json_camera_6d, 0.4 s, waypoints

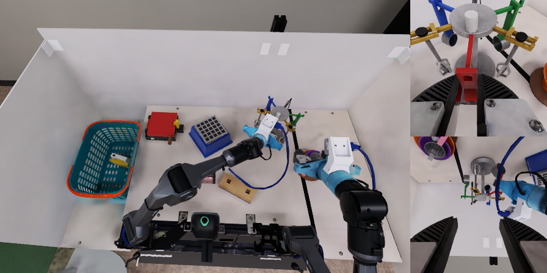R 330 55 654, 5 -35 94, -100 -3 5, 63. L 263 -19 905, 48 -24 84, 81 50 -31, 20. Camera 1077, -1 -50 -86
{"right": {"position": [0.330, 0.055, 0.654], "rotation": [-0.014, 0.936, 0.350, -0.998, -0.031, 0.045], "gripper": 0.063}, "left": {"position": [0.263, -0.019, 0.905], "rotation": [0.344, -0.832, -0.435, 0.808, 0.498, -0.314], "gripper": 0.020}}

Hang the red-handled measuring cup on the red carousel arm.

{"right": {"position": [0.330, 0.055, 0.654], "rotation": [-0.014, 0.936, 0.352, -0.999, -0.031, 0.044], "gripper": 0.064}, "left": {"position": [0.262, -0.020, 0.908], "rotation": [0.347, -0.834, -0.428, 0.813, 0.495, -0.306], "gripper": 0.000}}
